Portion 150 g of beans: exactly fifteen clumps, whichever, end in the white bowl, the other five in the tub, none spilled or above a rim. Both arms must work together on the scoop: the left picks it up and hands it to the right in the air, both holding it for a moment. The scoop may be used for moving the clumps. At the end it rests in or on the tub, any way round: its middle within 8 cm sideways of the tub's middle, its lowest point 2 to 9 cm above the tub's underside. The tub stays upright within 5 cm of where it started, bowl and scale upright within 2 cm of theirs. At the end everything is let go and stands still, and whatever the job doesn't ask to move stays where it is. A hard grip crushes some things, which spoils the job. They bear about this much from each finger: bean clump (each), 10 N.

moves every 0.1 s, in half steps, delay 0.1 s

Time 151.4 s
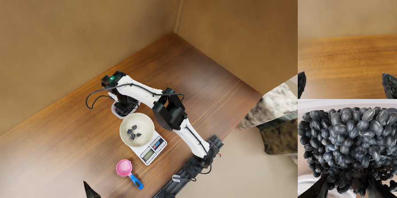C565 R471681316507599486563506578040 L430653227441511580581504559096

R492356533538500525500
R494372529535500522500
R499400523526500517500
R500440516516502510500
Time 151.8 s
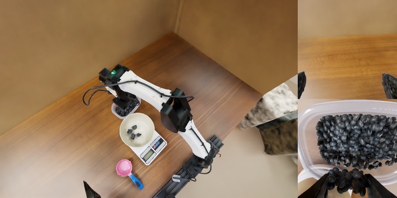C565 R471668319499600497562503578040 L430653227441511580581504559096

R499460511511502506500
R498462510511502506500
R498460510511502506500
R498462510511500506500
R498462510511502506500
R498460510511502506500
R498462510511502506500
R499462511509502508500
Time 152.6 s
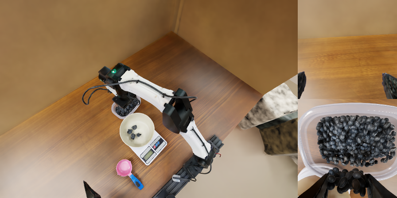C565 R471668319500600498562502578040 L430653227441511580581504559096

R499460511509502508500
R498462510509502508500
R497462508509500508500
R497460508509500508500
R497462508509500508500
R497462508509502508500
R497462508509502508500
R497460508509502508500
R497460508509500508500
R497462508509500508500
R497460508509500508500
R497462508509502508500
R497462508509502508500
R497462508509502508500
R506442489509494508500
R516422470509488508500
R527412452509484508500
R527412437509478508500
R528432425507474505500
